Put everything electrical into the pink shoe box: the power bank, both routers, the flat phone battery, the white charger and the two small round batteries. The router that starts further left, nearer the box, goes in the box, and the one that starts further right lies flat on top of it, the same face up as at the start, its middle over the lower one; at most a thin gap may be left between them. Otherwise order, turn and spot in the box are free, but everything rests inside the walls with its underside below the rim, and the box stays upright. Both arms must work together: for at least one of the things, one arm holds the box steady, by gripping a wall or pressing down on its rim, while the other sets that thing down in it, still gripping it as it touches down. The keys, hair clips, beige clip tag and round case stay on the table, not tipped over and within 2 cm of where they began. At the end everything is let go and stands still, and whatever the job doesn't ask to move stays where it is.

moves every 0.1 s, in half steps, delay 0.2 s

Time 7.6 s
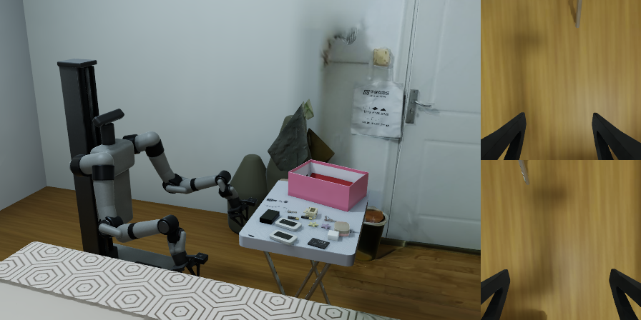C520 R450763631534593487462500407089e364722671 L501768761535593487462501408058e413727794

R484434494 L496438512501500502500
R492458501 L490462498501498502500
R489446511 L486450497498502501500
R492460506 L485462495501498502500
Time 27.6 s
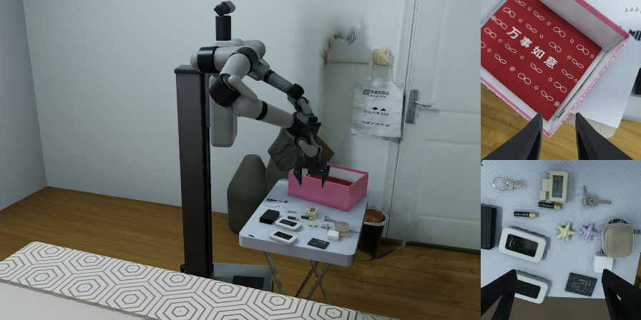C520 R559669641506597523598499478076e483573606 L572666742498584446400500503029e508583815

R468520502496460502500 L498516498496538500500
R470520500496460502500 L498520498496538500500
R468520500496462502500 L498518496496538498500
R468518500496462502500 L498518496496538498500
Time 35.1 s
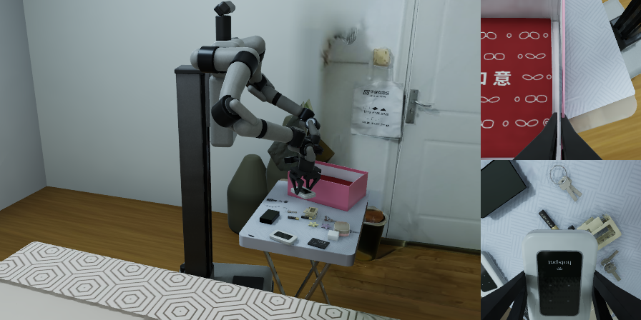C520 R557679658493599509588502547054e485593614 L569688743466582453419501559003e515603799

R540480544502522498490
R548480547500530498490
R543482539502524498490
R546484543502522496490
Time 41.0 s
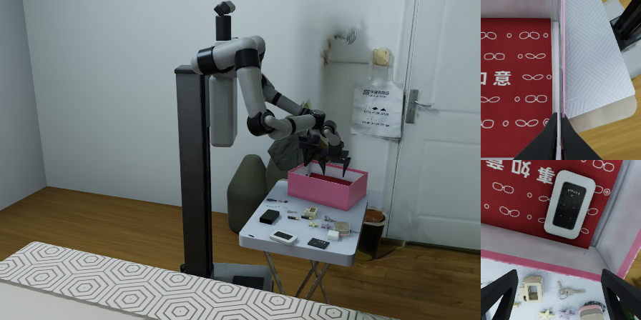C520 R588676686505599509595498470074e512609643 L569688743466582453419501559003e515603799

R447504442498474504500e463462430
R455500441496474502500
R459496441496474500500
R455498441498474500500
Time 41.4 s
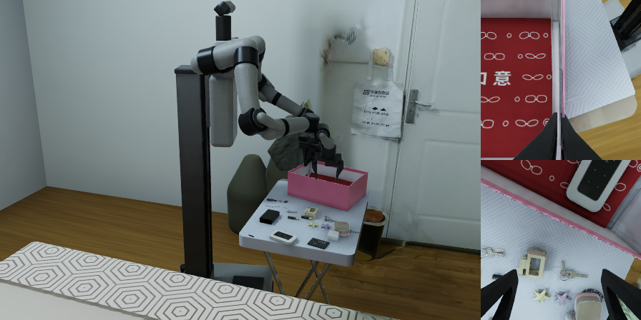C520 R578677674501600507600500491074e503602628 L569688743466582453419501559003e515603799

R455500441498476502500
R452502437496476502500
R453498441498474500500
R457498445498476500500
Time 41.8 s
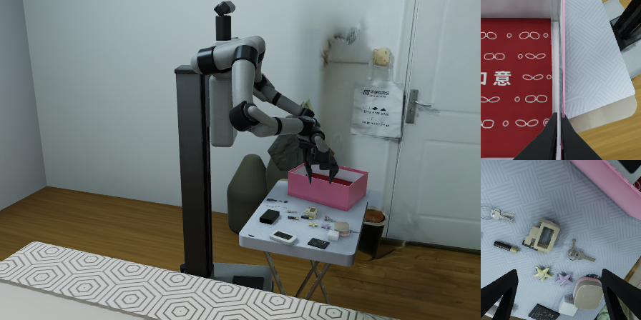C520 R569677663499600506599500510074e496594619 L569688743466582453419501559003e515603799

R457502441496476502500
R455500441498472500500
R457500443498476500500
R457502441498476500500
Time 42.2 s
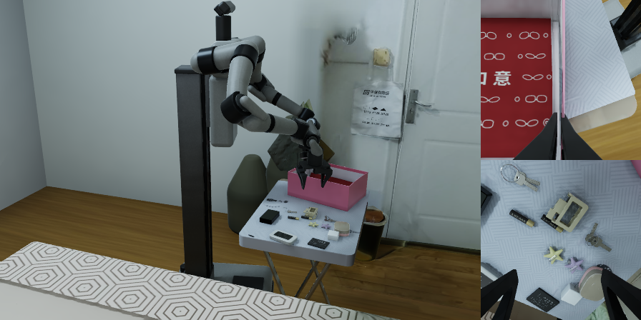C520 R560677652499600504596500529074e490585612 L569688743466582453419501559003e515603799

R455502443498474500500
R457502445498476500500
R457502441496476500500
R456504439496472500500
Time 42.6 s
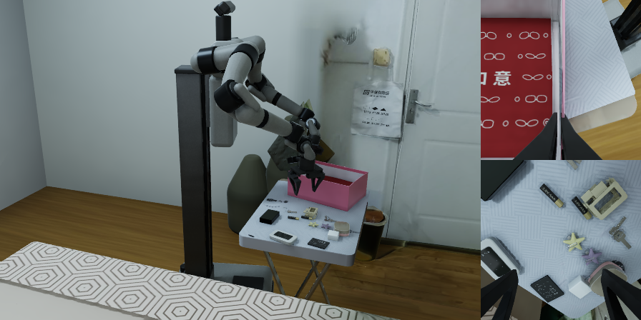C520 R552678644498600504590500544074e486576609 L569688743466582453419501559003e515603799

R456506439496474500500
R456508439496476498500
R455508441498474498500
R457506441496476500500
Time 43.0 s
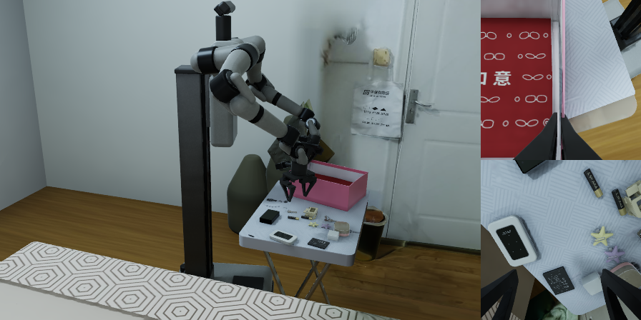C520 R545679633499600502580499561074e483569607 L569688743466582453419501559003e515603799

R459516443496474500500
R464524452498474498500
R467528458498478498500
R481516474498486500500
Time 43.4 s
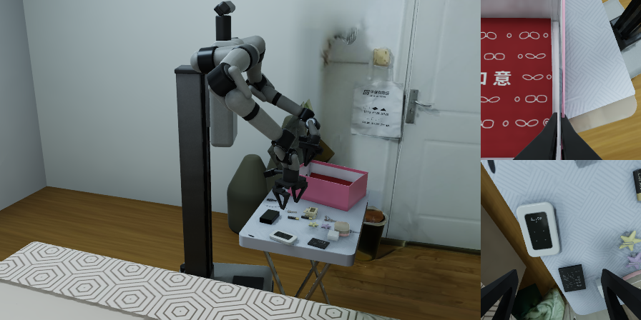C520 R535683622500600500565500576074e482565606 L569688743466582453419501559003e515603799

R497518488500494500500
R506524497
R504528500500498498500
R501524510
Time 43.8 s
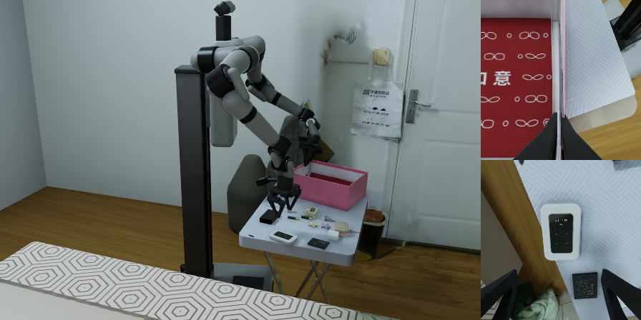C520 R533687618499600498561502579074e481568606 L569688743466582453419501559003e515603799

R504518503
R508514499
R506514499500498500500
R504514502
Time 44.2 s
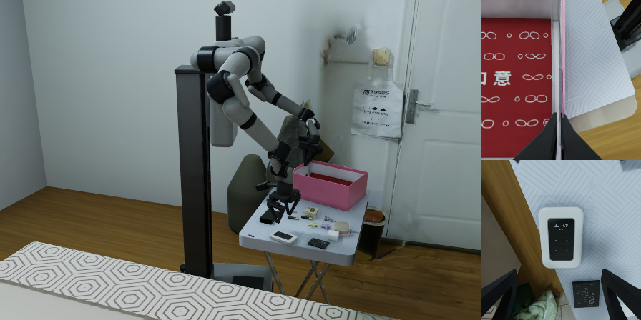C520 R533691618499600499561501579074e482571607 L569688743466582453419501559003e515603799

R504514502
R504508502
R504502503
R506498501
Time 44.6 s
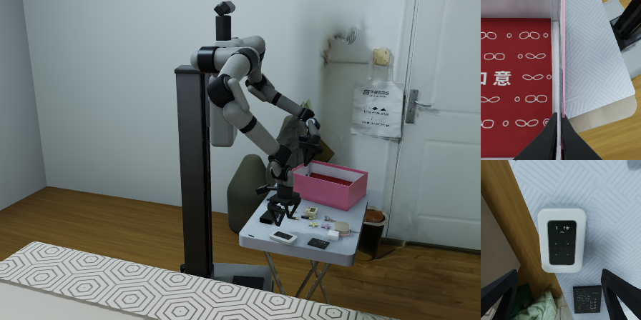C520 R532694618499600499560502580074e482574607 L569688743466582453419501559003e515603799

R506498501
R506498499
R506498501
R504498500
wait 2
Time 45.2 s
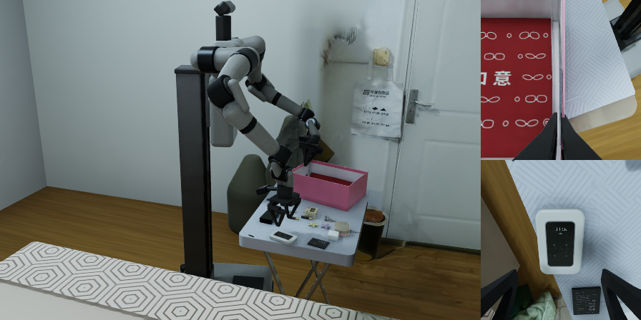C520 R533694619499600499560501580074e482576607 L569688743466582453419501559003e515603799

hold
R502522500
R500546500
R497558506
R492558515
R497548510
R501538508502498498500
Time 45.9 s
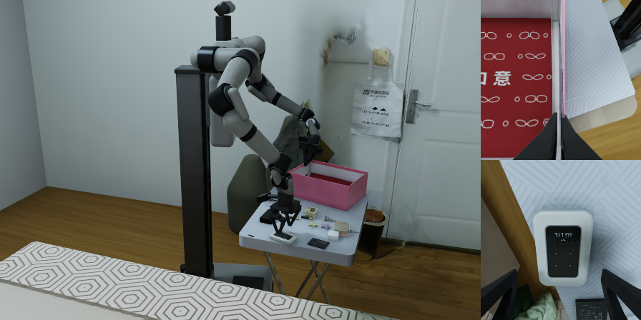C520 R533703618499600498560502580074e482583609 L569688743466582453419501559003e515603799

R501524506
R499516506
R500506504502500500469
R500502502502500500469
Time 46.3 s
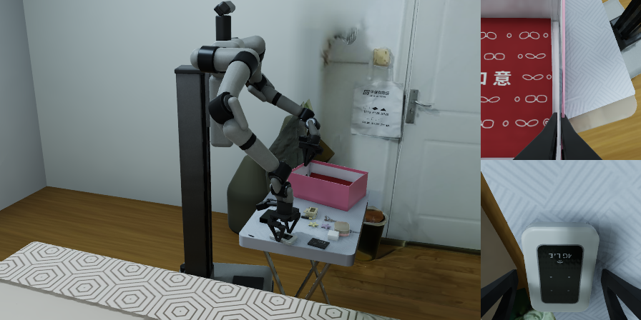C520 R533709618500600499559501581074e482589612 L569688743466582453419501559003e515603799

R498500502500500500481
R498500500500500500491
R498500500500500500491
R498500502500500500491
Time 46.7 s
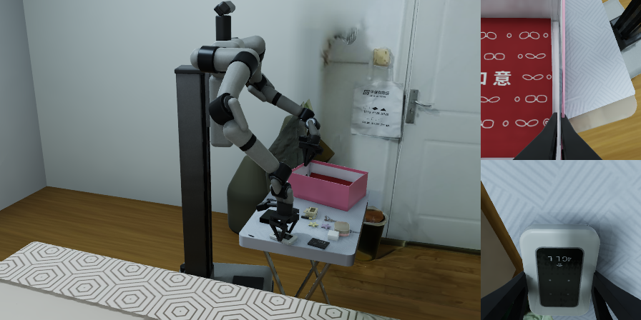C520 R534709619500600499559500581054e482587611 L569688743466582453419501559003e515603799

R500474500
R498448500
R500420496
R504406485
R506438487
R503476488
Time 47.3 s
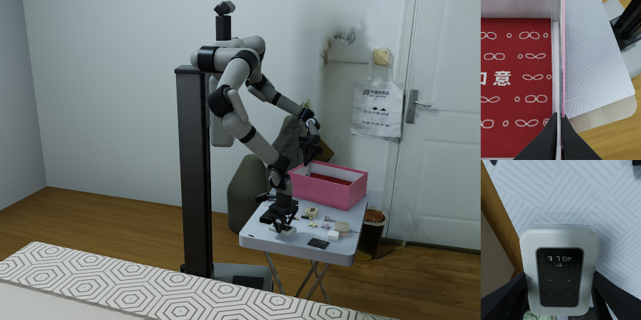C520 R533697620500600501559499581054e482580609 L569688743466582453419501559003e515603799

R497498494
R496500500
hold
hold
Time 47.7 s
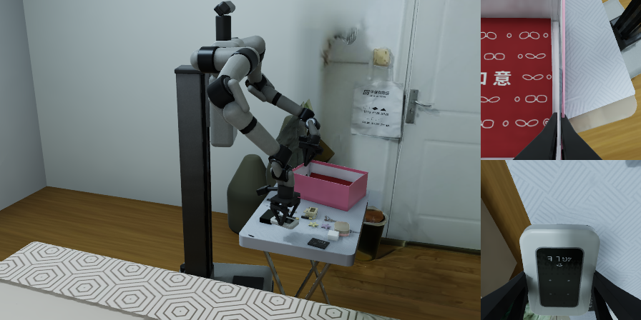C520 R534693619501600499558500581054e482574607 L569688743466582453419501559003e515603799

R515486520500514502490
R533470540500526500490
R542464549502524498490
R548462545500524498490
R544464545500528500490
R540466549502524498490
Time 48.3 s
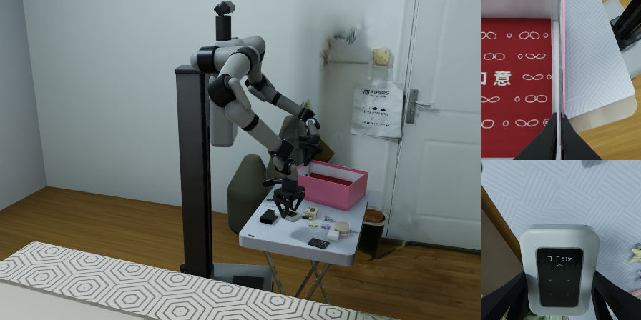C520 R539689626499600498572502569054e483574607 L569688743466582453419501559003e515603799

R545466553502524498490
R544464549500528500490
R542466549502524498490
R545466553502522498490
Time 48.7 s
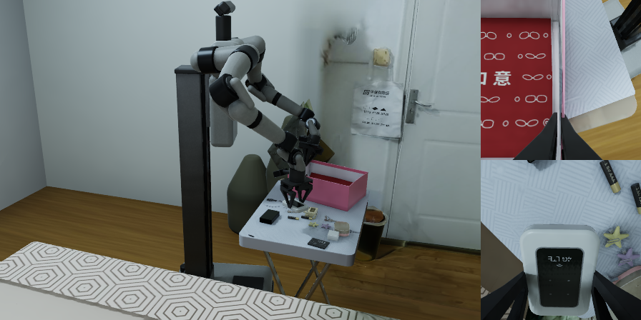C520 R547683635498600498585502553054e484575608 L569688743466582453419501559003e515603799

R543468551500526500490
R543468555502524498490
R545472557502524498490
R545478559502528500490
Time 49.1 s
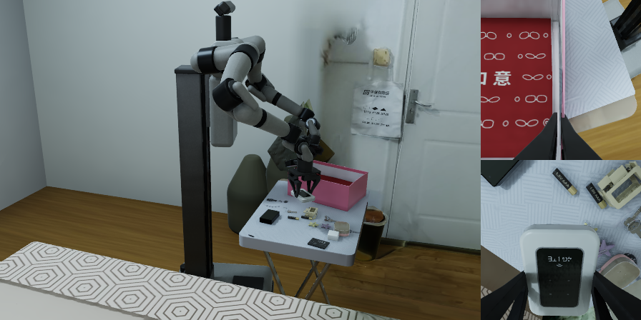C520 R556677645499600498594502535054e487580610 L569688743466582453419501559003e515603799

R545480559504524498490
R550482562503524496490
R551488558500526496490
R549490558500522498490
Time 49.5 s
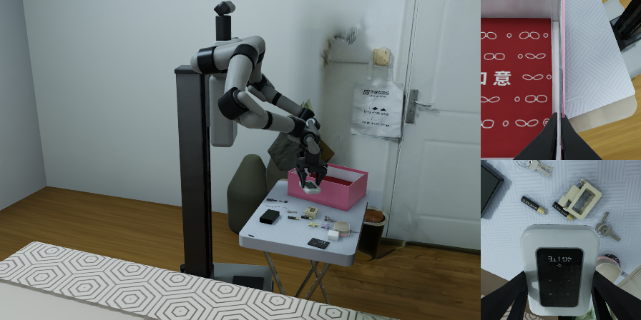C520 R563674656498600499599502516054e492589615 L569688743466582453419501559003e515603799

R549492558502524498490
R553492558500528498490
R551492556500524496490
R552490562502522496490
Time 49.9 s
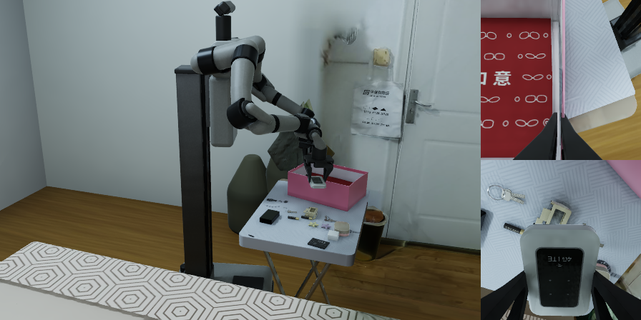C520 R572674666498600499600502498054e500598623 L569688743466582453419501559003e515603799

R554490560502526496490
R551492554500524498490
R550490560502524498490e563500557
R554490560500528498490e566494562
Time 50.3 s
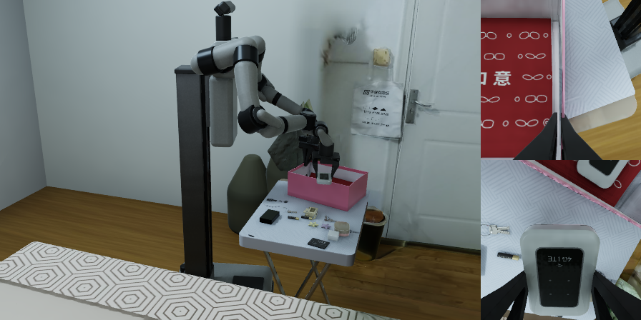C520 R580675676498600499598502480054e510603634 L569688743466582453419501559003e515603799

R555486556500524496490
R556490562501524494490
R552498562502526496490
R547500557502524498490e545496575
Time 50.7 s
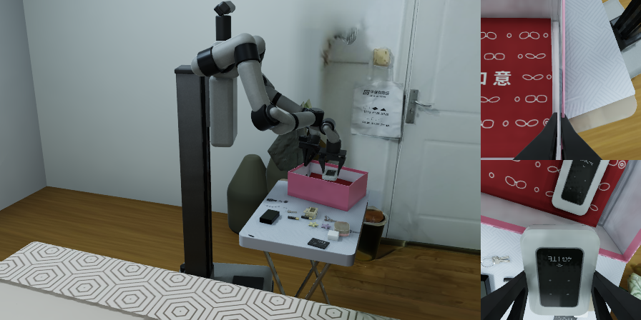C520 R587675685498600499593502464054e519604645 L569688743466582453419501559003e515603799

R542516549502526496490e534502579
R539536542500530498490
R528542535500526500490
R507554527502512500490
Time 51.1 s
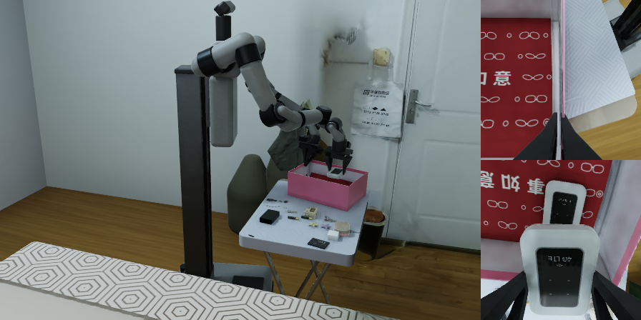C520 R596681694498600499583501445054e525606661 L569688743466582453419501559003e515603799

R506554515
R502554504
R498544502
R504532503
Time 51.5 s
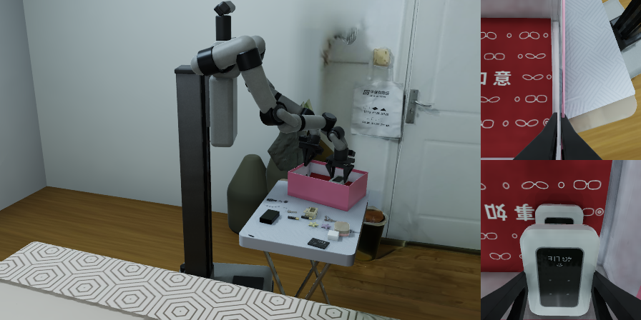C520 R596691696498600500581501441054e526608670 L569688743466582453419501559003e515603800

R508524503
R506520501
R504516502
R502514500
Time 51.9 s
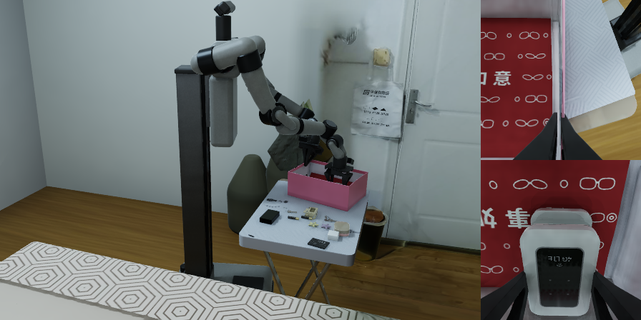C520 R596697696499600500581501441054e526609674 L569688743466582453419501559003e515603800

R506512499
R506510499
R506508501
R506506501
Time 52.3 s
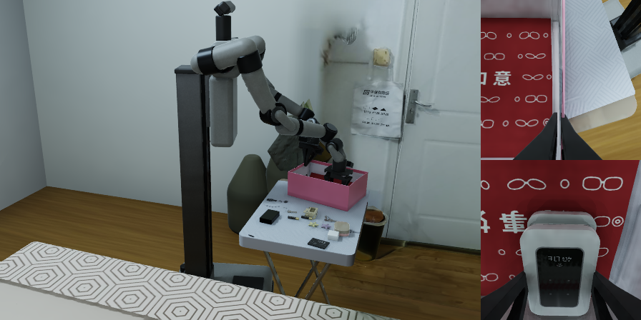C520 R596700696498600500581501441054e526609676 L569688743466582453419501559003e515603800

R506506501
R502506500500500498523
R500506498498500500523
R498504498500500500517
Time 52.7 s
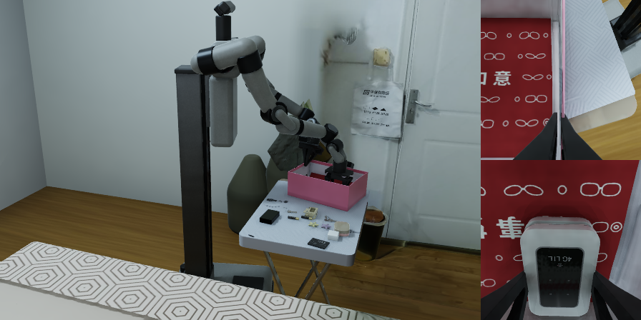C520 R597701697499600500581501441065e527608677 L569688743466582453419501559003e515603800

hold
R508494501
R504496500
R504498500
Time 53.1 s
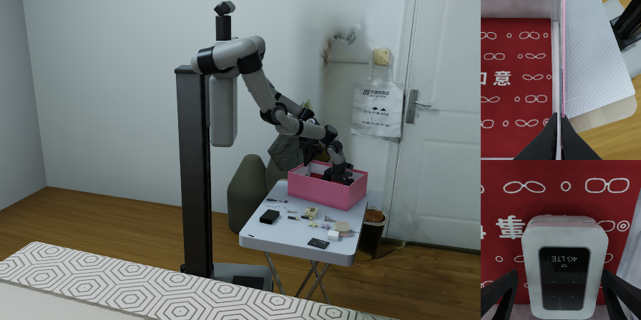C520 R596702696498600500581502441074e527609677 L569688743466582453419501559003e515603800

hold
hold
hold
hold
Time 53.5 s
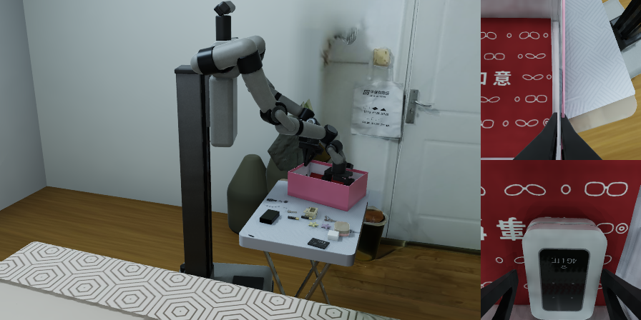C520 R596702697499600500581501441074e526609677 L569688743466582453419501559003e515603800

R500482500 L500498498500500500537
R500466500 L500498498500500500537
R500444500 L500498498500500500529
R497434492 L500498500500500500509
R497446492
R490446485500492500460 L500466504
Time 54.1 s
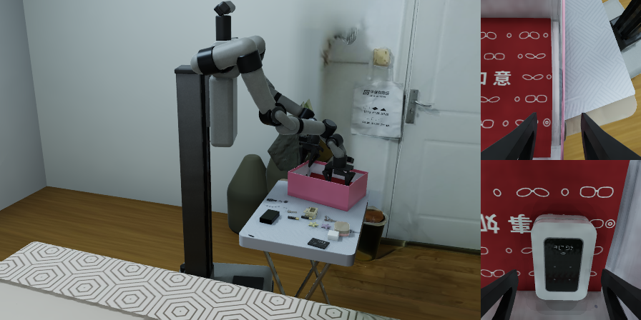C520 R597692698500600501581501442074e525609671 L569688743466582453419501559039e515602800

R477440481500482502460 L499432508
R468448470502472500469 L500422520496486502500
R469460457502466498490 L500436534495472507500
R456484455502462500500 L497454545491464507500
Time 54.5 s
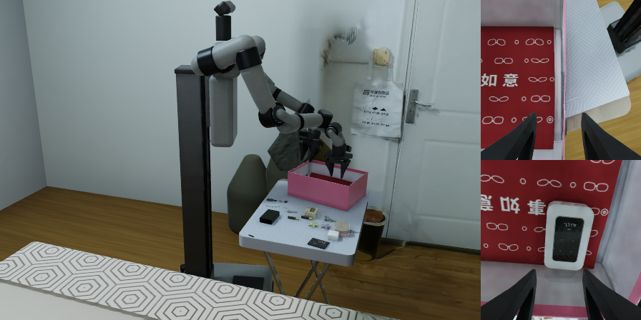C520 R595679696501600502588500452029e523607659 L569677743468581451418502557039e513597805

R450496456502462502500 L496462549489464507500
R450502456504462503500 L494470551489462507500
R447506458504460503500 L496474553489462507500
R447508458504460503500 L497478557489462505500
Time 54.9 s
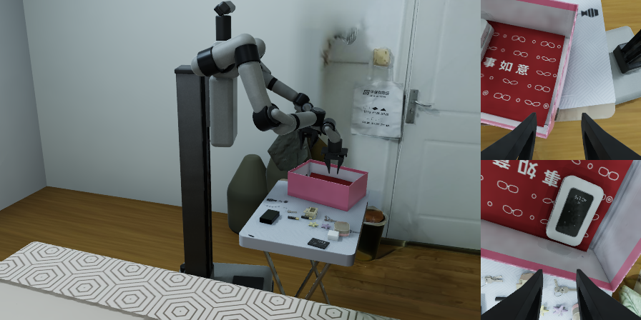C520 R588676689503600505598498479029e516604643 L570669751479575437406501534039e509586813

R447506458504462503500 L497478557486462504500
R451506458504462502500 L497476555486464502500
R453504457504462502500 L497478557486464502500
R454504457504462503500 L497478557486462502500
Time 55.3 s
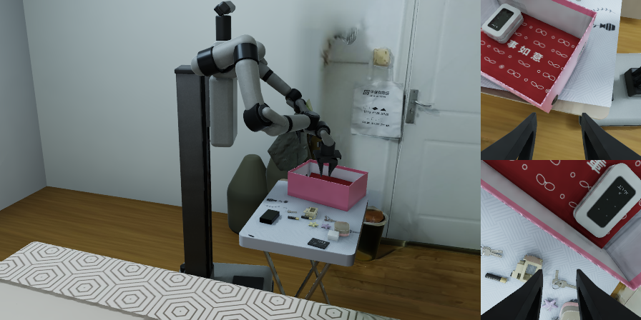C520 R577676682499600510599500513029e508599629 L571663763498567426400501504039e506573818

R455504459504462503500 L495482557486462502500
R455506459502464502500 L496490537494478501500
R455504459502464502500 L498496516500492500500
R455506461504462503500
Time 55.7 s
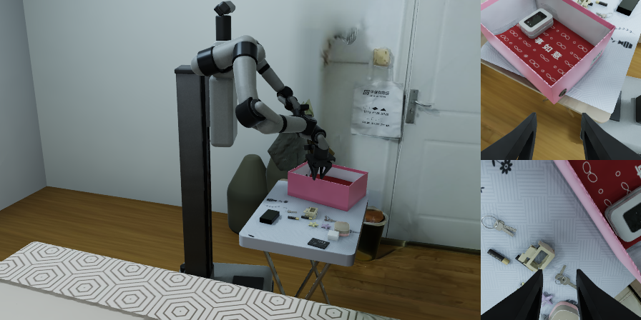C520 R568677675495599512592500539029e502592621 L570661772512562423401501485039e506566820

R457504461504460503500 L500498496
R459506461504462503500 L500498496
R458508457502462504500 L500496496
R458510457500462504500
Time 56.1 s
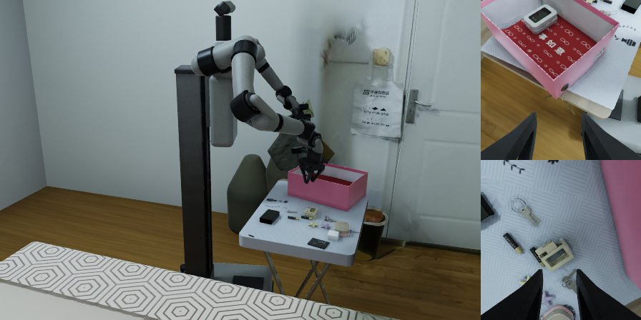C520 R560678670490598514579500562029e499587617 L570661772513562423401501484039e506565820

R461510458500462504500
R461514460500462504500
R461518460500462504500
R468528468500460504500
